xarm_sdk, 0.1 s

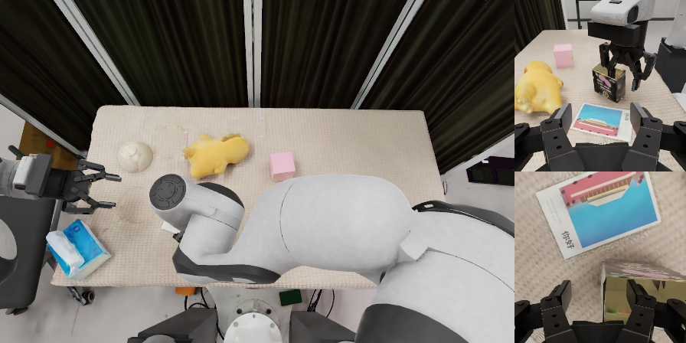R 358 168 70, -1 0 -100, 81 -59 -1, 58. L 419 383 177, 0 -93 -38, -100 0 0, 60. Camera 220 7 871, 36 0 -93, 3 -100 1
right.set_servo_cartesian([357.6, 167.8, 70.4, -179.6, 0.0, 53.9])
right.set_gripper_position(579)
left.set_servo_cartesian([419.1, 382.8, 177.0, 179.9, -67.9, -90.1])
left.set_gripper_position(599)

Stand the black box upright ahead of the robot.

right.set_servo_cartesian([357.8, 167.9, 70.5, -179.7, 0.0, 53.9])
right.set_gripper_position(171)
left.set_servo_cartesian([418.9, 382.7, 177.1, 179.6, -67.9, -89.8])
left.set_gripper_position(600)
